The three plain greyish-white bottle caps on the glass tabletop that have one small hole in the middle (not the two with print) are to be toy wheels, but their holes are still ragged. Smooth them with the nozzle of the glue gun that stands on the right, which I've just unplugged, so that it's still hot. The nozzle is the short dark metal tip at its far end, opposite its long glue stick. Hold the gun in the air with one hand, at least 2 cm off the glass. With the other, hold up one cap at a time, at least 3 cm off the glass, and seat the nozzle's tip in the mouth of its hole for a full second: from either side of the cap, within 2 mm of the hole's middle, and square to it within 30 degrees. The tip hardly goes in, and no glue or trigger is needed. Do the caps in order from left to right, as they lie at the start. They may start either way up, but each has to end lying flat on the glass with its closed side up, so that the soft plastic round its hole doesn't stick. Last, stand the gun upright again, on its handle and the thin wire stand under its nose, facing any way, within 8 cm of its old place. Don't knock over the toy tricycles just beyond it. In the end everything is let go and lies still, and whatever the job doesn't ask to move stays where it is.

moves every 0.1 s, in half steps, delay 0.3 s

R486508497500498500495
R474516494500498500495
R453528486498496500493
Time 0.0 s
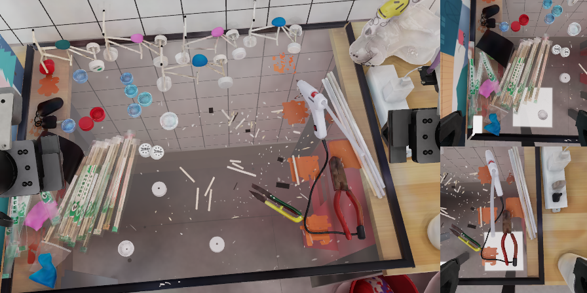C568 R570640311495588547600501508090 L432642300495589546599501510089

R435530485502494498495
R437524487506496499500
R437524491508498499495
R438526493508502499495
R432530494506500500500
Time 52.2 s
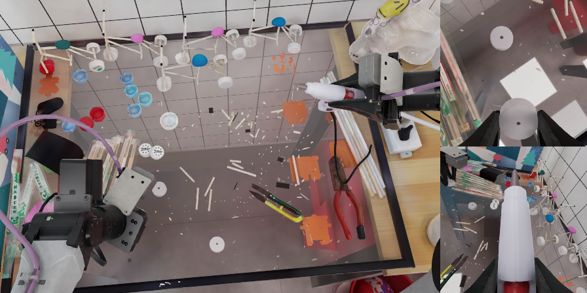C568 R543646329411542518507472596024 L461697291526592528587491451028

L466544451486510519500
L473546464491506513500
L480538478495502510500
L485534491497502508500
L486528499500500506500
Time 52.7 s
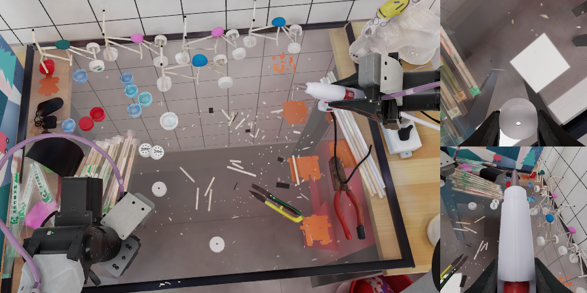C568 R543646329411542518507472596024 L456703282516597519582498443028

L488526499
L488524497
L490516497
L490516497
L490518497
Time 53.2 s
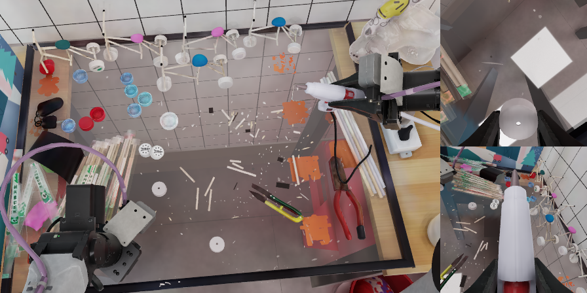C568 R543646329411542518507472596024 L455710280514598516581498441028

L491518493
L491516491
L491512493
L491508493
L491506491
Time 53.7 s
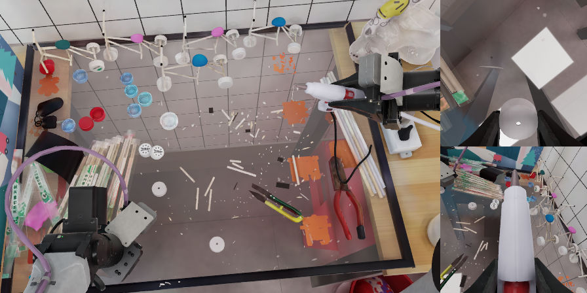C568 R543646329411542518507472596024 L455713280514598517581499441028

L491506491
L491506489
L491506489
L491504491
L493502493
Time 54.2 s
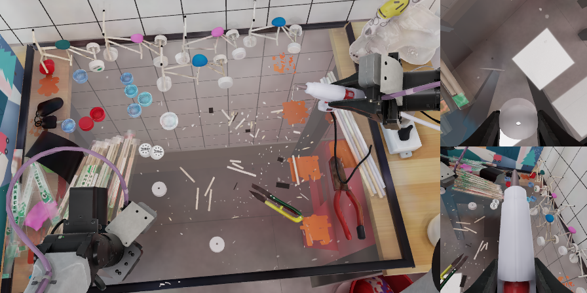C568 R543646329411542518507472596024 L455713280514597518581499441028

L496502496
L498500496
L500500496
hold
hold
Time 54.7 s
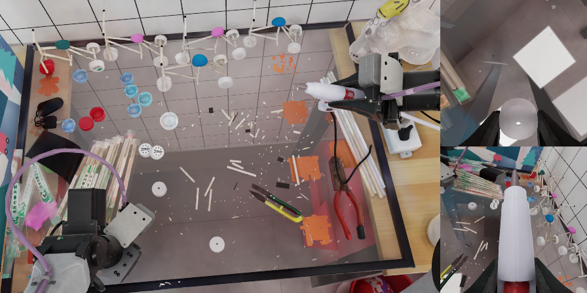C568 R543646329411542518507472596024 L454714280512598517581500442028

hold
hold
hold
hold
L500500500502500500514
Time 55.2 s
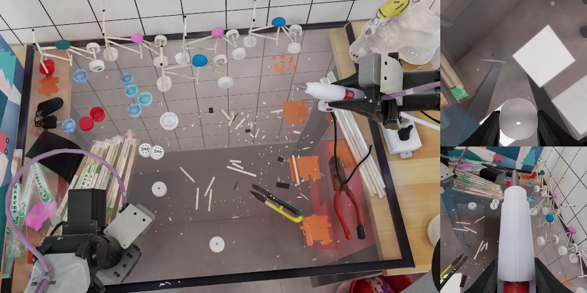C568 R543646329411542518507472596024 L454714279512598516581500442028

L500498502502500500505
L500496502502500500512
L500494504502500500507
L500480504502500500506
L502466504
L510448523502492500500
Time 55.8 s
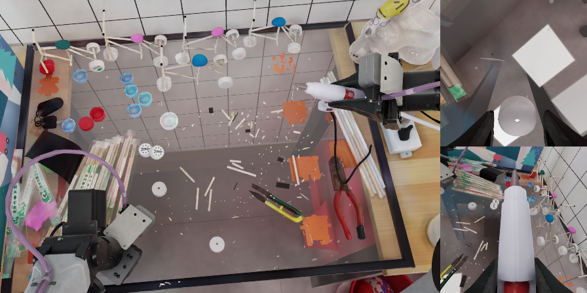C568 R543646329411542518507472596024 L454714279512598516581500442038

L516436546502486500500
L527444564502476500500
L534458571498468500500
L534472569496464500500
L534476575496462500500
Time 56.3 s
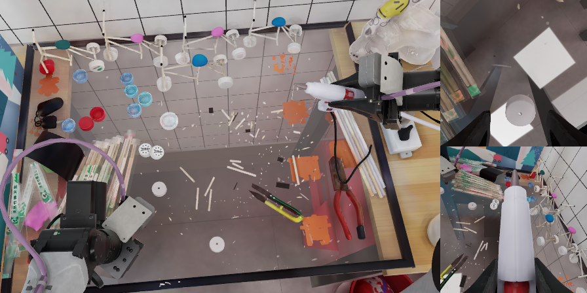C568 R543646329411542518507472596024 L454708281511598518582501443044

L532476577500460500500
L530478575502464500500
L523484556502470500500
L518490548500476500500
L517496542500480500500
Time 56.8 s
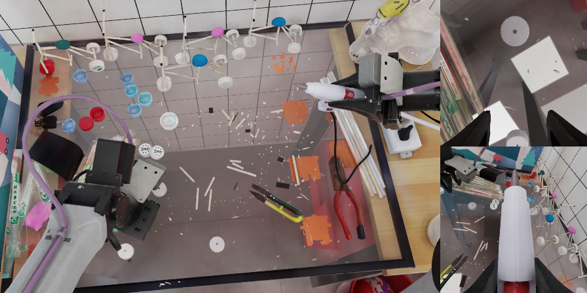C568 R543646329411542518507472596024 L462701297509598518591499458044

L517498540500484502500
L517498536502486502500
L513498533502488500500
L511498531502490500500
L510498525502492500500
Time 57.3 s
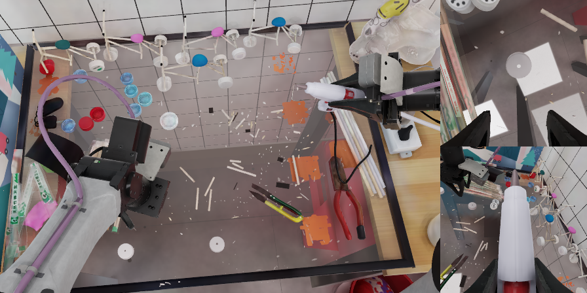C568 R543646329411542518507472596024 L466701304507598519595499469044

L510500525
L512502525
L512504527
L510502525
L508500523
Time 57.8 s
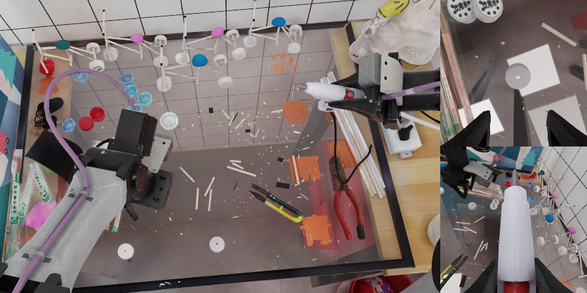C568 R543646329411542518507472596024 L467701307507598518596498473044

L508496521506498500500
L508496521506498500500
L508496521
L508496521
L506496519
L503498510
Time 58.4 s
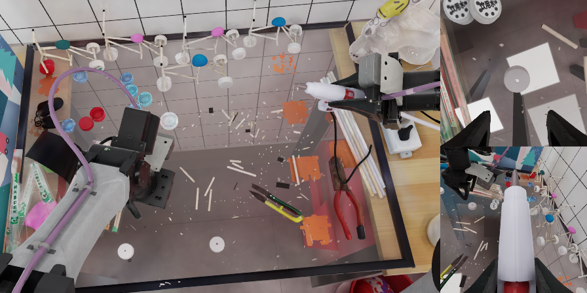C568 R543646329411542518507472596024 L467702308506598517596498473044

L500500504
hold
hold
hold
L500506500
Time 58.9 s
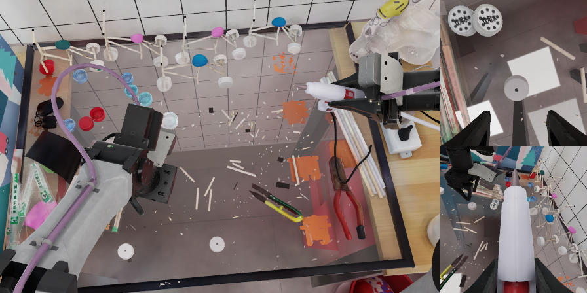C568 R543646329411542518507472596024 L468701310506598520597499474044

L500512500
L500526500
L500538500
L498550496
L497552492
L497544494
L498534496
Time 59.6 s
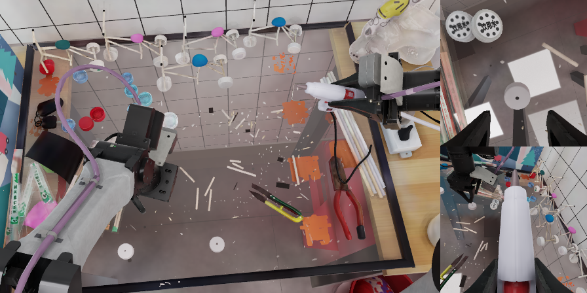C568 R543646329411542518507472596024 L468704311506598520597499474044

L498528496
L497526494
L497524492
L497524490
L497524488
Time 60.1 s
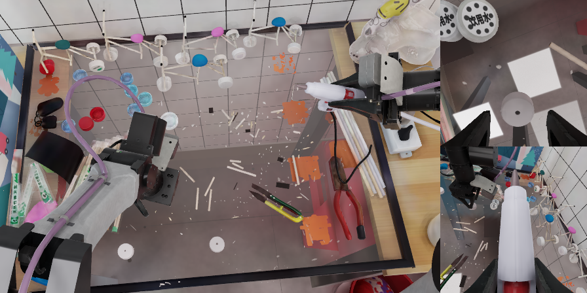C568 R543646329411542518507472596024 L468711312506598520597499474044

L495522488
L495520488
L495514488
L495512486
L495512486
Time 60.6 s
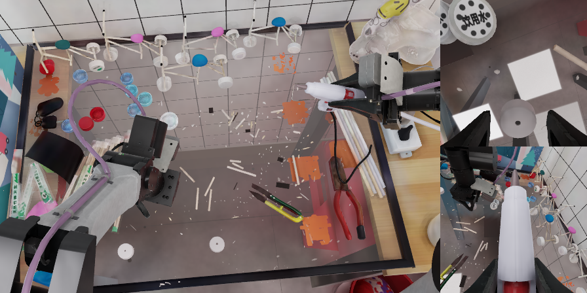C568 R543646329411542518507472596024 L468714312506598521597499474044

L495510484
L495510484
L495508486
L497504494
hold
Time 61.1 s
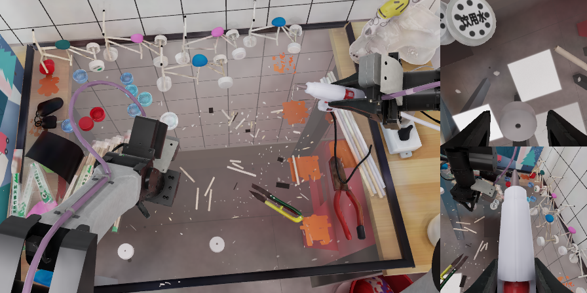C568 R543646329411542518507472596024 L468715312506598521597499474044

hold
hold
L502500498500502500489
L500500498500502500489
L500500498500502500493
hold
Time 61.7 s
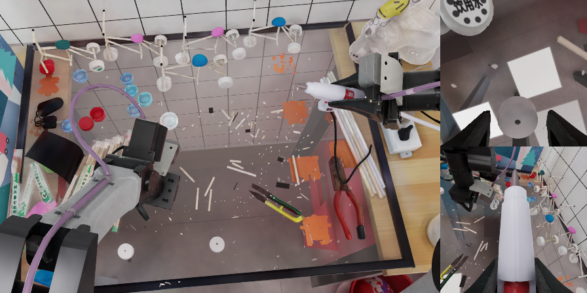C568 R543646329411542518507472596024 L468715311506598520597499474041

hold
hold
L502500500500500500494
L502498502500500500494
hold
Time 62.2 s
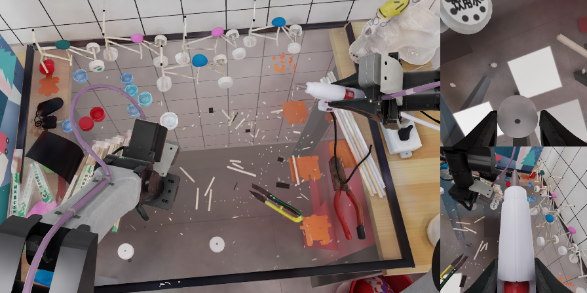C568 R543646329411542518507472596024 L468715310506598519596499473033

hold
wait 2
L500498504500498500494
L500498504500500500494
L500498504502500500494
L502498504502500500504
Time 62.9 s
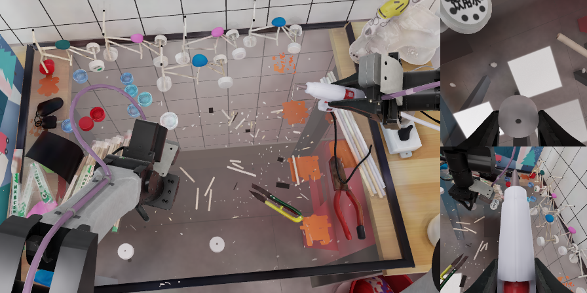C568 R543646329411542518507472596024 L468716310506598519596499473029

hold
L500494502
L500488502
L502470504502498498500
L505454508
L519442518507494489500
L530434527512490479500
L547438536515486467500
L561444543517484459500
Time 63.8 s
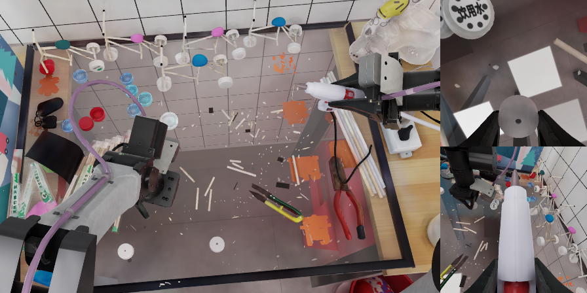C568 R543646329411542518507472596024 L468714311506598519596499473028

L570442550518482451500
L576436556520482448500
L562444547518488457500
L564436547520490455500
L568430548518492453500
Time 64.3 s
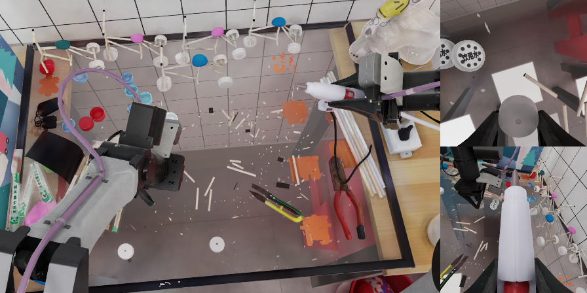C568 R543646329411542518507472596024 L475705318520594528597485482029

L559438539517494461500
L563426543518496457500
L567420542518496453500
L557426537515498459500
L561416537518500455500
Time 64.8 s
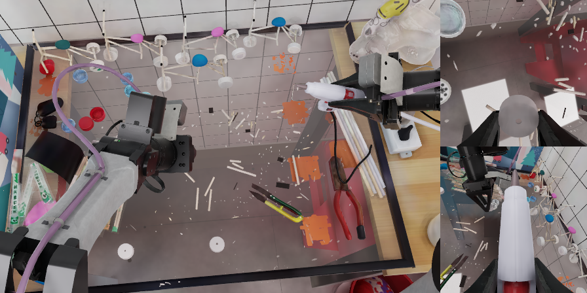C568 R543646329411542518507472596024 L484698326537586536593465487028

L565408536518500451500
L558416529516502457500
L562404527516504455500
L564394525516506451500
L556402521516508457500
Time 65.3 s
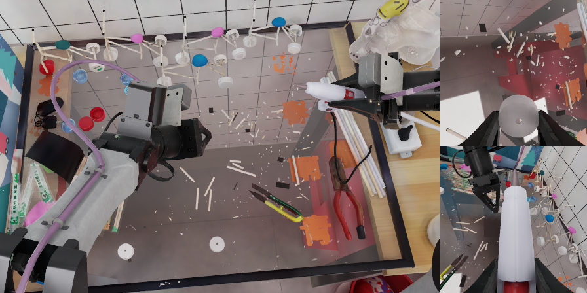C568 R543646329411542518507472596024 L491690331551575541585448488029

L557396517516510455500
L559388513516512453500
L553396510516512457500
L554386504516516455500
L554378499516520453500
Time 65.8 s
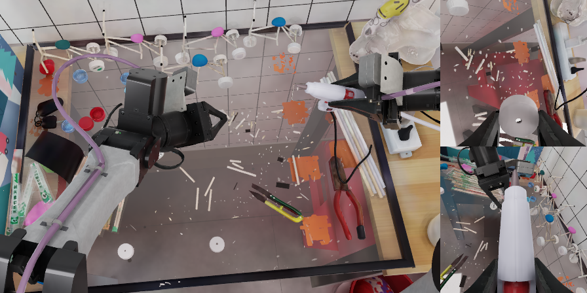C568 R543646329411542518507472596024 L500679335568559544570430487029

L548386496515518459500
L549380490515522459500
L548376482514526457500
L540388481515524463500
L538386473515528463500
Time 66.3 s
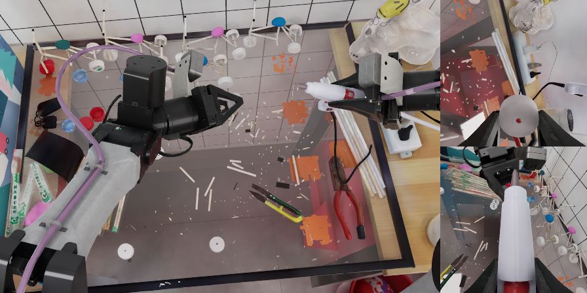C568 R543646329411542518507472596024 L507666337581542541552416482029

R498500500500502500490 L537386467513530465500
L531400470512526471500
L527400466514526473500
R494498496 L523410464514526475500
R494496496 L521414464514524477500
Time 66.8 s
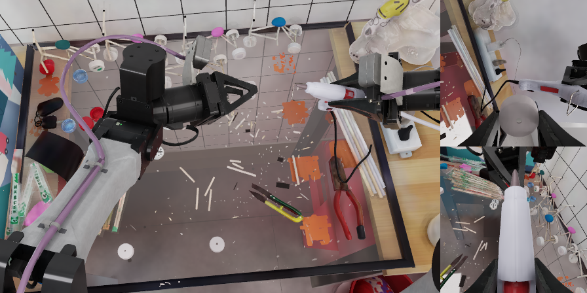C568 R543646330411542519507472596024 L513653335591525532533408477029

R492494495 L523416466514524479500
R492492495 L523422468515520483500
R492492495 L521430470515518485500
R493490493 L516442473513516487500
R491490493 L516450477513512489500
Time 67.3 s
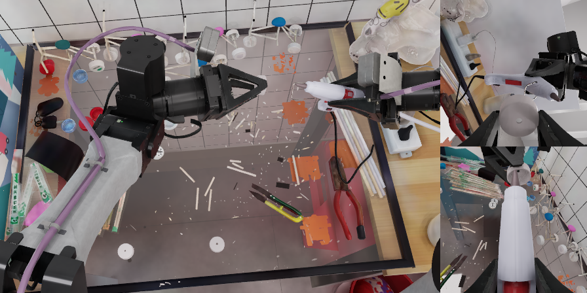C568 R543647330411542519508473596024 L517645332596514523520405475028

R489488493 L518454479515510491500
R487488493 L522458482515508493500
R489490493 L517460483515508493500
R490494495 L515462487512506495500
R492496495 L513466491512504495500
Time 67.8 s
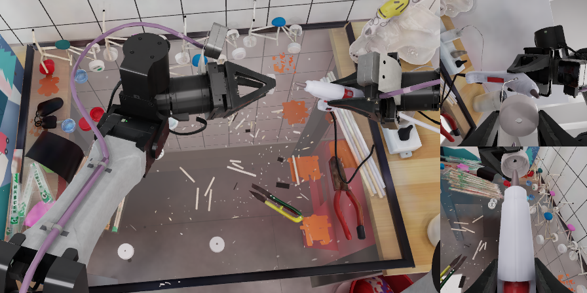C568 R543647330411541520509473596024 L519641330598510518515405473029

R492496495 L511468491512504495500
R492496495 L507472493510504495500
R494496496 L504472494512502495500
R496498498 L504474494512502495500
L504474494512502497500
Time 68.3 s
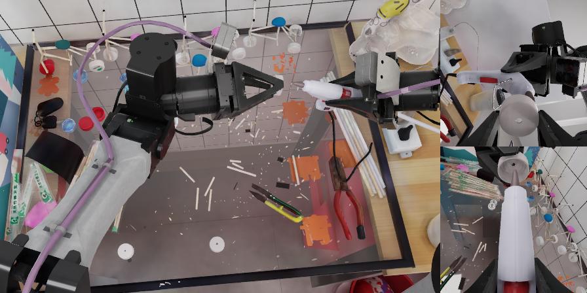C568 R542646330411541520509473596024 L522639329598509516513405472029

L502478494510502497500
L502482494506502499500
L500484496506502499500
L500486496
L499490494
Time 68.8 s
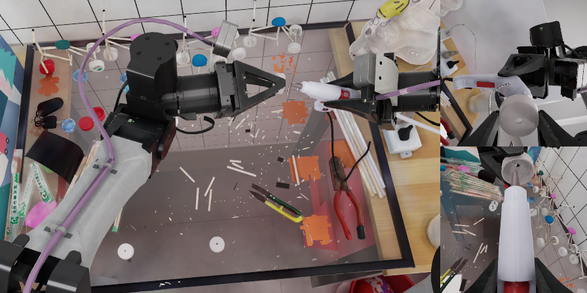C568 R541646329411541520508472596024 L522638329598508516512405470029

L499492494
L499496494
hold
hold
L500504500
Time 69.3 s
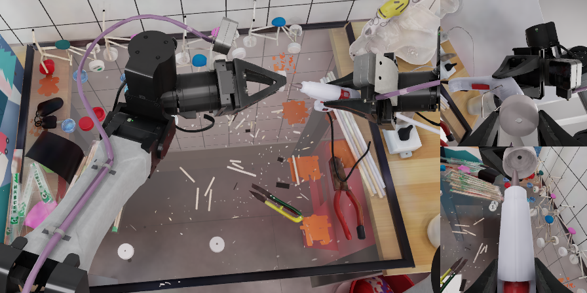C568 R541646329411541519508472596024 L522636328598506516511406468029

L500504500
L500504500
L500504500
L500504502
L500504502
L500504500
L500504500
L500504500
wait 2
R498500502
R496500502
R490498505
R487498507
R490498505
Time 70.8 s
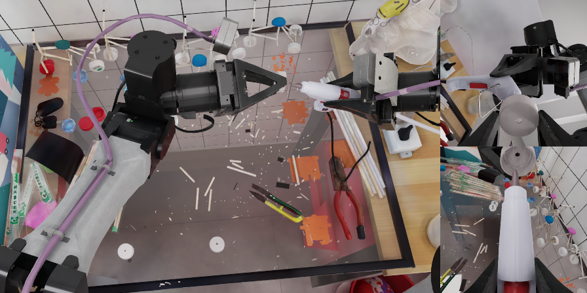C568 R541646329411541519508472596024 L522636328599506515511406467029

R492496505
R490496505
R490494503
R490494503
R494496503
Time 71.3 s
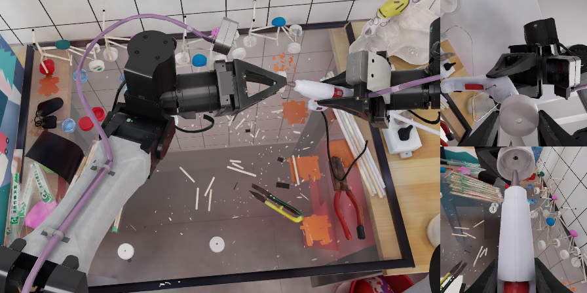C568 R539646330411541519508473596024 L522636328599506515511406467029

R496496504
hold
hold
hold
hold
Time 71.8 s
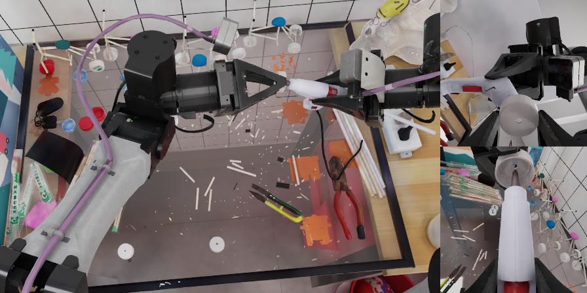C568 R536646330411541519508474596024 L522636328599506515511406467029

hold
hold
hold
hold
hold
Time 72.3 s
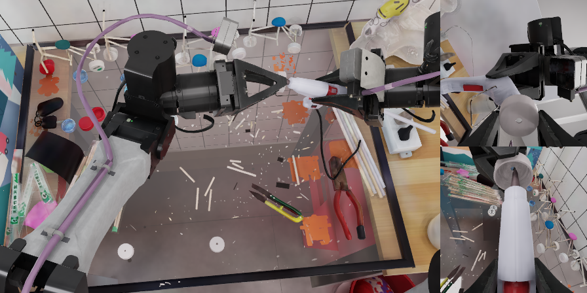C568 R536645330411541519508473596024 L522636328599506515511406467029

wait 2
R498500498
hold
R496500498
R496500498
R496500500
hold
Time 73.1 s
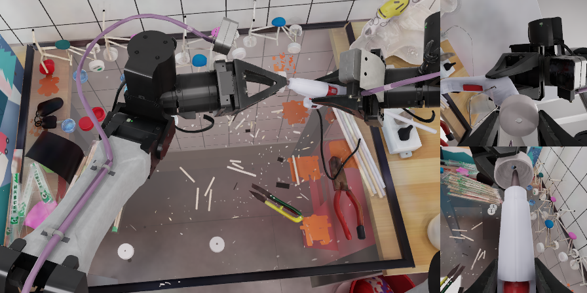C568 R536645330411542519508472596024 L522636328599506515511406467029

hold
hold
hold
hold
hold
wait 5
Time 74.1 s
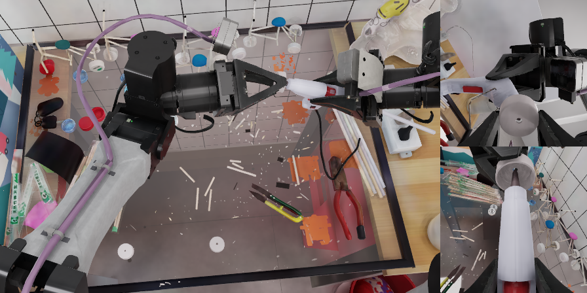C568 R536645330411542519508473596024 L522636328599507516511406467029

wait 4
R502500500 L498500500
R504500500 L494500501
R512502499 L482498500
R520502500 L470496501
R530504499 L458498502500498500500
R536504497 L443498507
R538504499 L447512512503488508500
R534508499 L456524516505484514500
R524508496 L466548521504476524500
R518508496496498504490 L467570529503470530500
R512504497496498504490 L472564528502472526500
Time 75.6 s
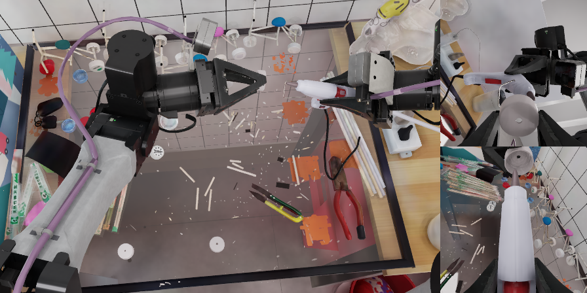C568 R540645330412542521508470595024 L515638330598508518514406470028

R510504501496498504490 L466568527501472530500
R510504503494500503490 L462572527503470536500
R510506503494500503490 L464558523505474533500
R510506503494502505490 L458566519503476536500
R508504503494502503490 L455570514505478541500
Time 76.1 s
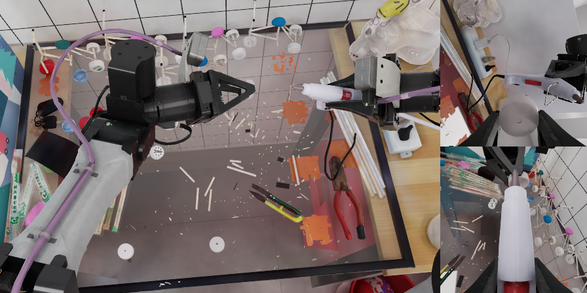C568 R542645329412543520506469595024 L511650333593523530531409473028

R502502500496500504490 L459558511505482535500
L455564504503484538500
L450568502502484542500
L456554500501486536500
L450558494501488542500
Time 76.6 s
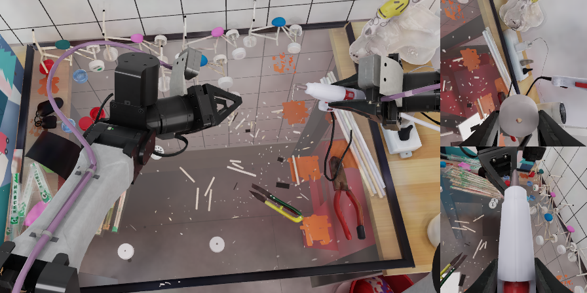C568 R543646329411542519507471595024 L506664335582541540552417479029

L445562489500490546500
L453550490501494538500
L447554482497496542500
L444558477496498546500
L452546480497498538500
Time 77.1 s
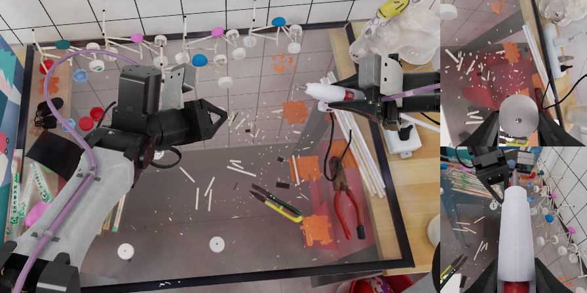C568 R543646329411541519507472596024 L499676333568559543570431484028

L446552473495500542500
L440554469494502546500
L450540474495502538500
L445542467493504542500
L441540463492506544500
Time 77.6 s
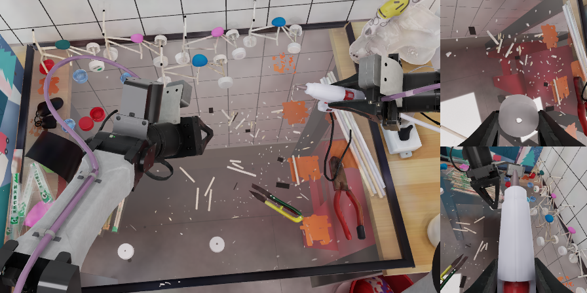C568 R543646329411541519507472596024 L492685330555573541583445486029

L433544456490510549500
L430546450486512551500
L432538450486512547500
L434534450486512545500
L436530449484514543500
